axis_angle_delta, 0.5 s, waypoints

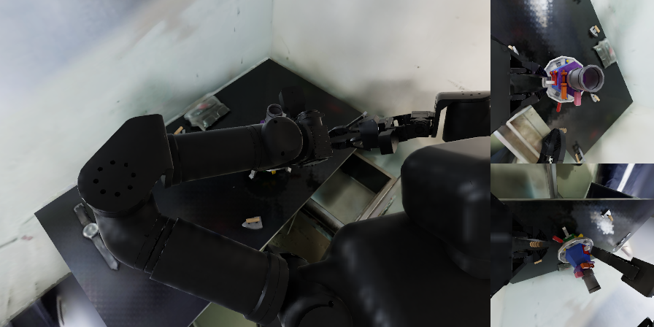R 416 -36 131, 39 72 -57, 67 21 72, 13. L 369 127 162, 45 0 -89, -1 -100 0, 25. Camera -29 326 767, 54 -12 -83, -21 -98 1

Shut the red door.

right position: -4.1 3.3 0.0; rotation: -0.55 -0.48 0.68 32.6; gripper: 0.0
left position: 0.0 0.0 0.0; rotation: 0.88 0.35 0.30 0.1; gripper: 2.4
